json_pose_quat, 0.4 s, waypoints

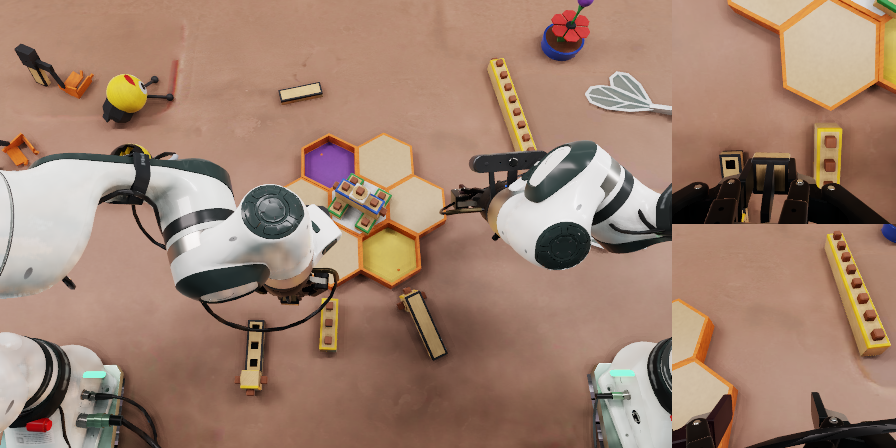R 342 -243 96, 61 5 -79, 8 -100 1, 70. L 135 111 121, -2 2 -100, -6 -100 -2, 31. Camera -89 19 1042, 36 1 -93, 0 -100 -2
{"right": {"position": [0.342, -0.243, 0.096], "rotation": [0.011, -0.945, -0.041, -0.323], "gripper": 0.070}, "left": {"position": [0.135, 0.111, 0.121], "rotation": [0.008, -0.999, 0.030, 0.010], "gripper": 0.031}}

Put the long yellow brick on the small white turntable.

{"right": {"position": [0.388, -0.282, 0.099], "rotation": [0.017, -0.949, -0.063, -0.308]}, "left": {"rotation": [0.007, -0.999, 0.029, 0.011], "gripper": 0.000}}
